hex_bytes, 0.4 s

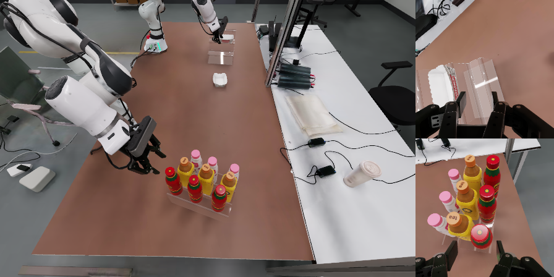R -167 564 306, 51 85 -9, -18 1 -98, 62. L 100 681 1456, 39 84 37, -37 51 -78, 39. Camera 930, 0 80 59, 100 0 0

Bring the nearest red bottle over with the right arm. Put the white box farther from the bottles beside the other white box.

7FE7FB8058008008004737D45FE8CB82870E647896
